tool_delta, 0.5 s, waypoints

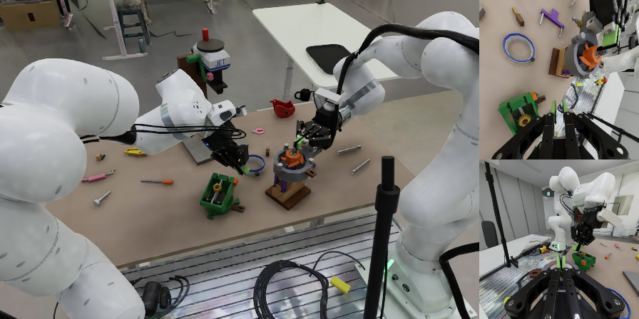R 170 636 787, -70 1 -71, -71 0 70, 5. L 10 687 730, 54 84 -8, 72 -51 -46, 18. Camera 834, 0 66 75, 100 0 0

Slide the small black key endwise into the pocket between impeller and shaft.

R490500500500501500495 L500500500500500500501
